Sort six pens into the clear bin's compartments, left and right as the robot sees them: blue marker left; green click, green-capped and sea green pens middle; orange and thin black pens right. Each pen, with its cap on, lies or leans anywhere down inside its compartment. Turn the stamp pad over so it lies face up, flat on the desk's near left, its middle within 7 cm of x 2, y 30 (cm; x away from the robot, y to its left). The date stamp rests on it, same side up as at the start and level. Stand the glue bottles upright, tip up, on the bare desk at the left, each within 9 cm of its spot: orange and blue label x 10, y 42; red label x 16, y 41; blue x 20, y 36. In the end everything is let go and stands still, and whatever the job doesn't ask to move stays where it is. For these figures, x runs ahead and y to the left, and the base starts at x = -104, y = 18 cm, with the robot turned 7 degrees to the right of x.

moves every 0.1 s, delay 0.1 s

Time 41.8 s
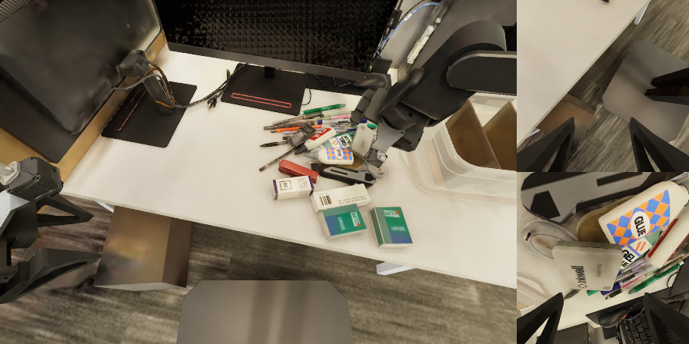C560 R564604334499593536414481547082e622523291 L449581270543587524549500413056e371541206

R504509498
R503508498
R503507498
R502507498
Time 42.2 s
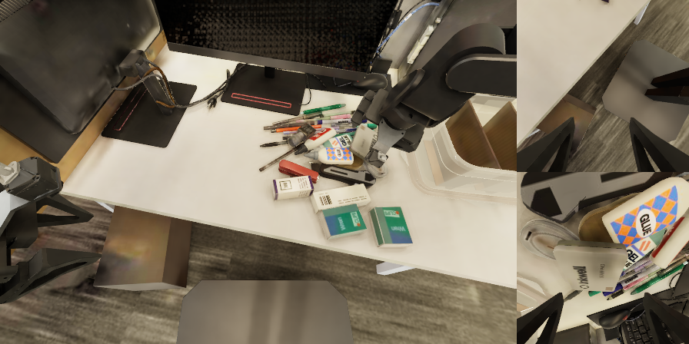C560 R565606334499593536414482547082e622523290 L449580270543587524549500413056e371541206

R501505498
R501503499
hold
hold
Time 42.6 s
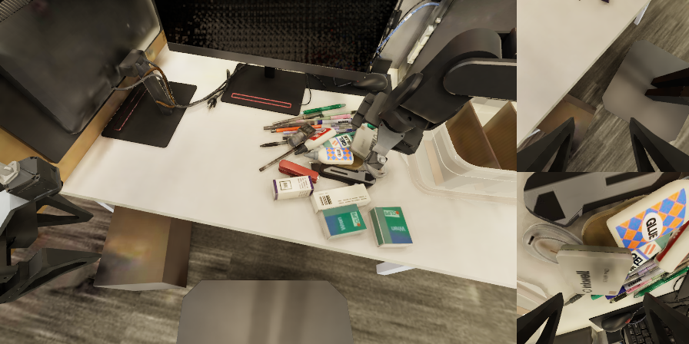C560 R565607334500594535414482548082e622524290 L449580270543587524549500413056e371541206

hold
R502508499500502498500
R504516499500504497500
R502519499
R500515503
R499510505
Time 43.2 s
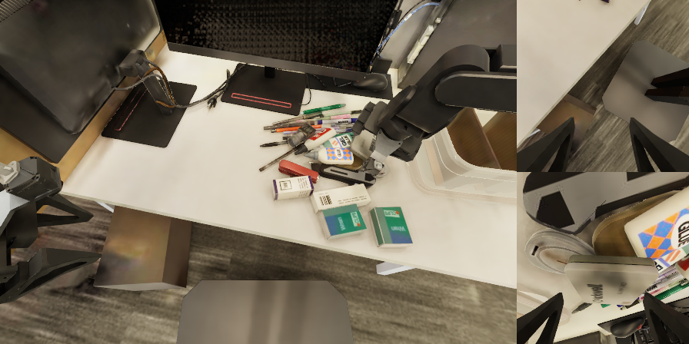C560 R568613334504594535416484552082e622527291 L449580270543587524550500413056e371541206

R497509503
R496509502
R495509503
R496505502
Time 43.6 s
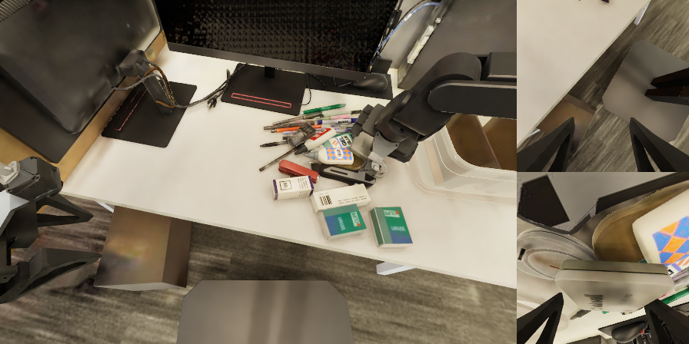C560 R569616335504594535416484552082e621529291 L449580270543587524550500413056e371541206

R495500502
R495498502
R495498503
R495498503501499501460
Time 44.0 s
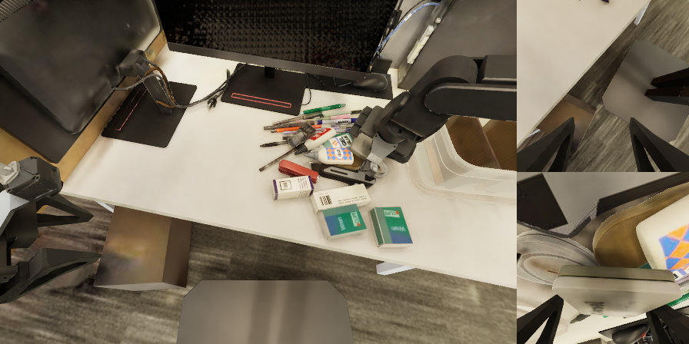C560 R569617335504594534416485552082e620529292 L449580270543587524550500413056e371540206

R495498503501499501460
R495498501500499500460
R496498501500499500460
R495498502501499501460
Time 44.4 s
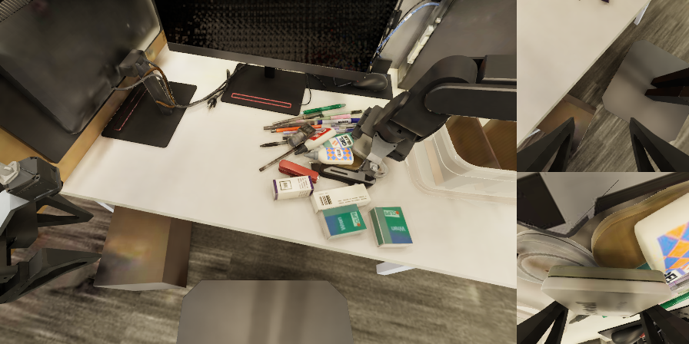C560 R569617335504594534416484552069e620529292 L449580270543587524550500413056e371540206

R497493502
R497487504
R495480503
R492475501
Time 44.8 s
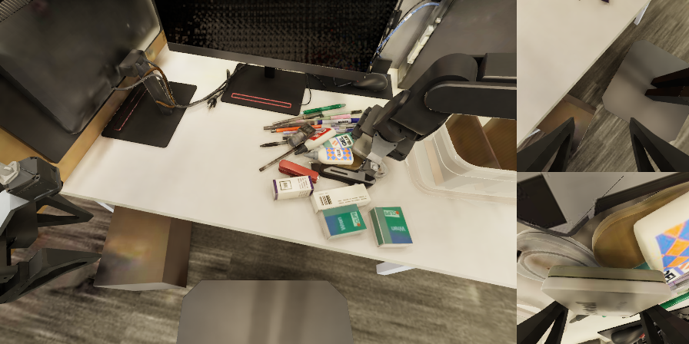C560 R569615335505594533416486552069e620528292 L449580270543587524550500413056e371540206

R489473500
R489473499
R492481501
R495489503
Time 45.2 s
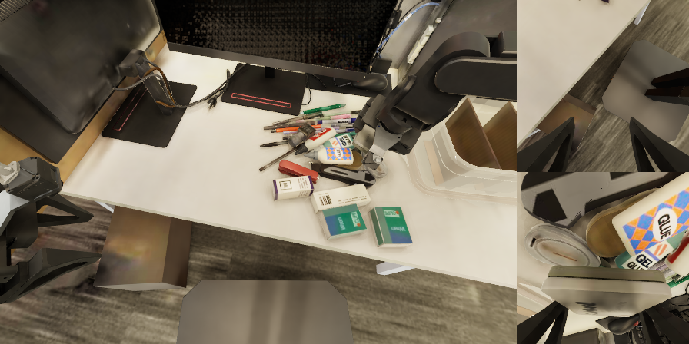C560 R566608334504594533416485552069e621525292 L449580270543587524550500413056e371540206

R498495502
R498495501
R498495501
R498495501
R499495502
